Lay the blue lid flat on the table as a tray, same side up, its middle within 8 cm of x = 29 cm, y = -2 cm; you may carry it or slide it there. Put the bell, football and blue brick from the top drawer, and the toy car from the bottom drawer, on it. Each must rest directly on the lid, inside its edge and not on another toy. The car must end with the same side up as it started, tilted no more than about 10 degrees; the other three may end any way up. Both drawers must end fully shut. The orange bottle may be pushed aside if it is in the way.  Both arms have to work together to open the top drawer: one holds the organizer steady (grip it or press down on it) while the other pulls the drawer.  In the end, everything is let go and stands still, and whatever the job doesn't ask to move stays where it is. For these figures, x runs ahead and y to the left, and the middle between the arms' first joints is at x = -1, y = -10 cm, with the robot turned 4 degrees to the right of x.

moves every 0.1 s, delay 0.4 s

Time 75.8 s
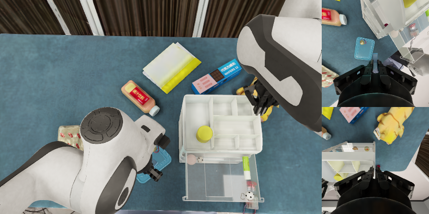C569 R567657305500594465600499498005e555551217 L489676269515599493579484440012e428550189

L494529507502490505490
L493522509502492504490
L491516511502493503490
L489513513503493502490
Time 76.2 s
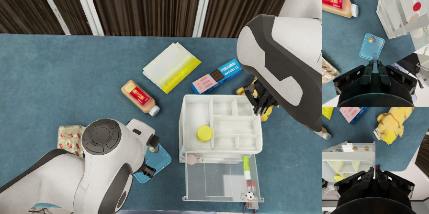C569 R567657305500594465600499498005e555551217 L483688271508600499588492452012e433549196

L489511512503494502490
L491509510503495502490e509501512
L494507509503496502490e508501509
L495505509503496502490
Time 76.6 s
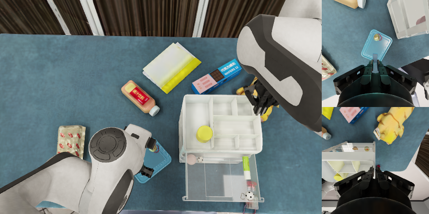C569 R568657305500594465600499498005e555551217 L480695272505600500591496459012e437549204

L496505509503496501490
L496505509503497501490
L496505508502497501490
L498503507
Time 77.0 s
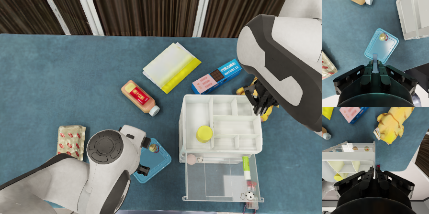C569 R568657305500594465600499498005e555551217 L477699273503600502593498463012e439549208

L500501507
L501499507
L502498507
L502498507
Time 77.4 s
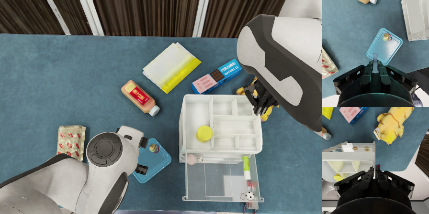C569 R568657305500594465600499498005e555551217 L475701274501600503594500466012e440549210

L502498507
L502498506
L502498505
L503499504
